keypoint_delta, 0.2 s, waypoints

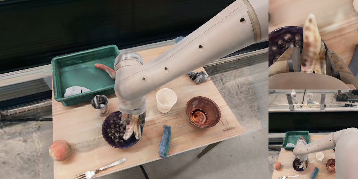R -3 656 284, -1 100 0, 100 1 -6, 56. Camera 736, 0 83 56, 100 0 0

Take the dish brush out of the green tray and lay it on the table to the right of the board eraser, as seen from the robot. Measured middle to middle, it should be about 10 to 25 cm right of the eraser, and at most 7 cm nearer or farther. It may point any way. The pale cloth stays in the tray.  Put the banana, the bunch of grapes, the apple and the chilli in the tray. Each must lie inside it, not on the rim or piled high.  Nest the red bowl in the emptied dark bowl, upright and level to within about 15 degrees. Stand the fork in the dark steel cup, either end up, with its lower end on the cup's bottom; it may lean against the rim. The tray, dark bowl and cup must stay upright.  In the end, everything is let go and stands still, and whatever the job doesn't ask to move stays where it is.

R500500500540501498460500503
